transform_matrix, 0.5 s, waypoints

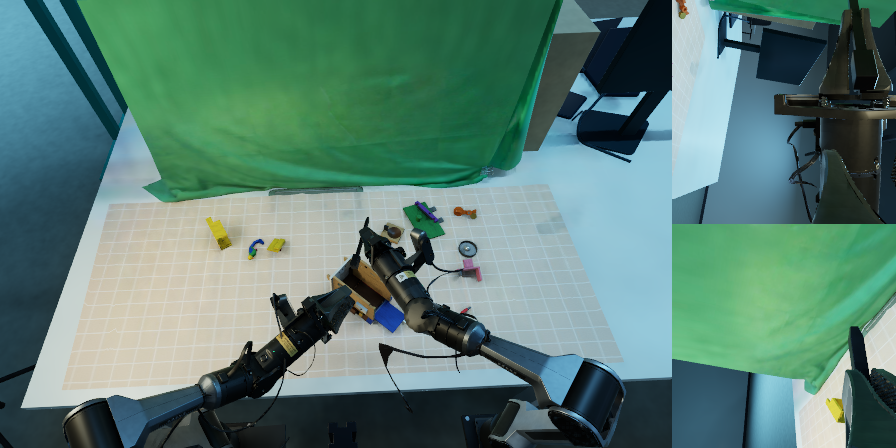R 351 -28 296, 90 41 -17, -3 -32 -95, 7. L 219 23 279, 63 -77 6, 12 17 98, 33. Camera -112 33 1027, 56 0 -83, -2 -100 -2
right matrix: 0.441 -0.030 0.897 0.351 -0.853 -0.325 0.409 -0.028 0.279 -0.945 -0.169 0.296; gripper: 0.007
left matrix: 0.766 0.117 0.632 0.219 0.611 0.172 -0.773 0.023 -0.199 0.978 0.061 0.279; gripper: 0.033

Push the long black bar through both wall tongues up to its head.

right matrix: 0.384 -0.108 0.917 0.319 -0.903 -0.254 0.348 -0.050 0.195 -0.961 -0.195 0.291; gripper: 0.000
left matrix: 0.776 0.145 0.614 0.219 0.578 0.228 -0.784 0.008 -0.254 0.963 0.093 0.280; gripper: 0.034
